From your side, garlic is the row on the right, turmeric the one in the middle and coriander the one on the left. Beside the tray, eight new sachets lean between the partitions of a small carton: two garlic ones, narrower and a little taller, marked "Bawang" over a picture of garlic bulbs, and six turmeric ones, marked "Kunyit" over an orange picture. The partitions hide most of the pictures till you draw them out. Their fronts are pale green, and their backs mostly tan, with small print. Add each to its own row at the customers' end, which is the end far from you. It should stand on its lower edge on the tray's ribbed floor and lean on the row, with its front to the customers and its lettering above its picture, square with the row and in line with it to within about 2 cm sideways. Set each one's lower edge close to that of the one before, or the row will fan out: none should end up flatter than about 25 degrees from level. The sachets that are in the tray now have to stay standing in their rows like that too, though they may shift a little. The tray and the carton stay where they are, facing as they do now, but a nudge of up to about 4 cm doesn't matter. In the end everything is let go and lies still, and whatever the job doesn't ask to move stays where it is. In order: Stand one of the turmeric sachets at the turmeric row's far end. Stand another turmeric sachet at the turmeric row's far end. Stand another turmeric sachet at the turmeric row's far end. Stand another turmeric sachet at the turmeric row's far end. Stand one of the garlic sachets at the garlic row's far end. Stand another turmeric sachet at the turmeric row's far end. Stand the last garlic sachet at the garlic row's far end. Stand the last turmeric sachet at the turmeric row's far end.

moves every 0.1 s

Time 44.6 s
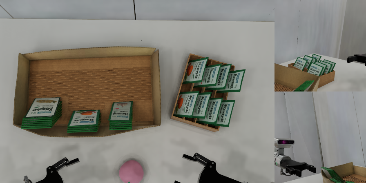C577 R522678247407504536536512592060e576636189 L463680245590517539542488410059e424637186

R511501506492503497500
R522501512484506495500
R526502513480511492494
R525503513476513491494
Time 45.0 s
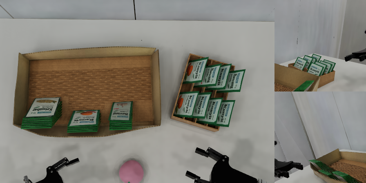C577 R531678252412520543547533582057e574638180 L463680245590517539542488410059e424637186

R523503512476515492488
R522503511477516492488e500499475
R521503510478517493488e504498476
R526502511479518492489
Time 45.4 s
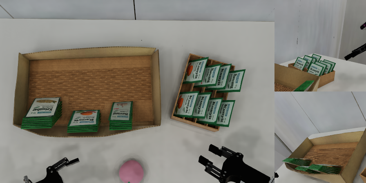C577 R539679256426544551567553551041e572638171 L463680245590517539542488410059e424637186

R526503511479519492488
R524502512481520493490
R523502513482522493488e510497495
R522502513483522493491e515496500
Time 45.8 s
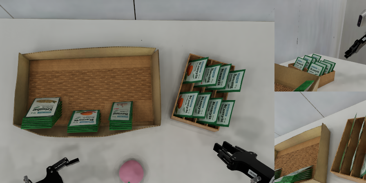C577 R548680261446565553581558510026e573638170 L463680245590517539542488410059e424637186

R530505516485523492495
R530507520486524493500
R516511522491516495500
R505516522496508497500e509497517
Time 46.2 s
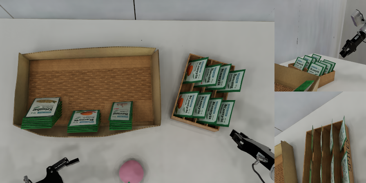C577 R557684268467578553582551476023e575638176 L463680245590517539542488410059e424637186

R500511513498503499500e511496507
R507503505
R503500501
hold
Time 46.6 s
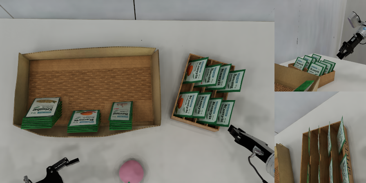C577 R558686270468579553583550474023e577637178 L463680245590517539542488410059e424637186

hold
R500508505
R499516509
R494522513
R491524515e505498509
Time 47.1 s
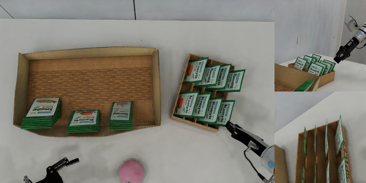C577 R557693274469579552583550474023e576637180 L463680245590517539542488410059e424637186

R491519513500500501494e509497508
R498514511500500500494
R499508507500500499489
R497503503500500500490
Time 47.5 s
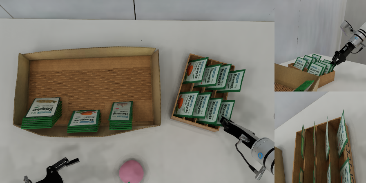C577 R555698278469579552583550474012e578636182 L463680245590517539542488410059e424637186

R498500502500500500492e508497500
R499500501500500500494e509497499
R503499501501500499495
hold
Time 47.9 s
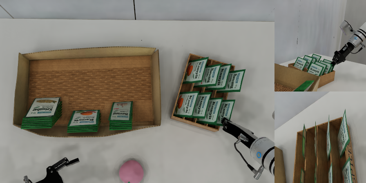C577 R555698278469579552583550474002e580636182 L463680245590517539542488410059e424637186

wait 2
R501500500500500500504
R503490499 L504492509492499500500
R506481498 L508484518485497500500
R511471498 L515478523479494500500
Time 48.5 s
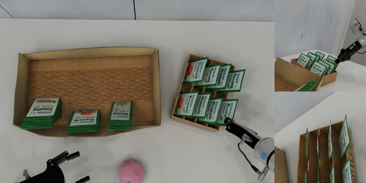C577 R556692277469579553583550474002e582635182 L465675250589524540545473415059e429638186

R513466496 L518478525472493500500
R516458496501499499500 L519479525471491500500e513502502
R517453496501497498500 L518482524472490501500e504500504
R501455501506486489500 L515485523472488501494
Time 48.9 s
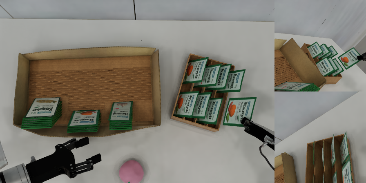C577 R561675276469579553585548479002e589631184 L472668260582543537557440444058e435639188

R483458506512475480500 L516487523472488502494
R468474510514470477500 L518487522473487502490
R464490512514470476500 L518488521474485503493e496494525
R461497512513470477500 L519489521475484503490e494492526
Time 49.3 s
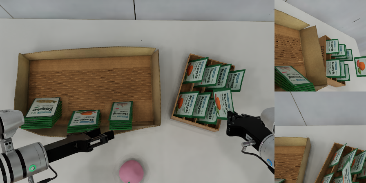C577 R548668279473580554596516524002e592627194 L479663268573560533566426489048e437637198

R462497514514470477500 L516490523477483504493
R461498514514470477500 L517490524477482504490
R461498514513470476500 L520490523477481504493
R457498515512471477500e476494535 L522491524479480505489e506476540
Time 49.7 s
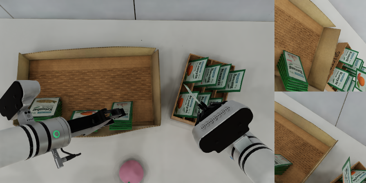C577 R533668285477579556574477563002e588624206 L487660277560575527566434536036e441630214

R453498515511472478500e470493535 L525492525479479505492e506472540
R456499511507481485500 L525492530481478506494
R464498510505488491500 L529490532483478507500
R481499506502494496500 L529489529490485505500
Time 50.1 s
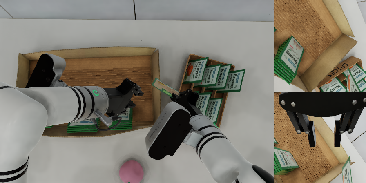C577 R518668289478579558550458576002e579621217 L498659287545587521552455573029e447617228

R492499502 L525489526496493502500
L513494515499497501500e503481512
L504496506e496493505
L499499501
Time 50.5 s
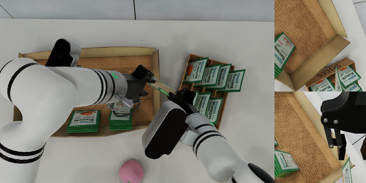C577 R517668290478579558550458576002e578621218 L503657292542588521550458576029e451610233

L498499501
L499499501
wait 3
L504512503
L508525506
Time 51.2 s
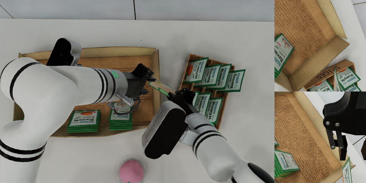C577 R517668290478579558549458576002e578621218 L504659294543588522550457576029e451610233

L511528505499500500494
L511524505499500500494
L508513503500501500488
L505505501501501500488e495499501
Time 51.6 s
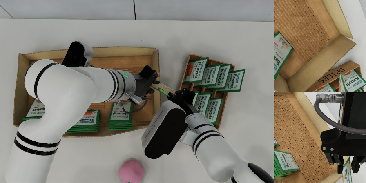C577 R517668290478579558549458576002e578621218 L507667295543588520550458576018e452611232

L503501500501500500489e494499501
L499500501500500500491
L499499501500500500493
L500499501500500500495
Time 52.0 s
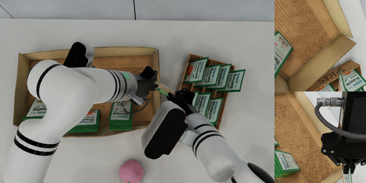C577 R517668290478579557549458576002e578621218 L507668295542588521550458576003e451610233

hold
hold
hold
R501500500501500500515
R501499500501500500515
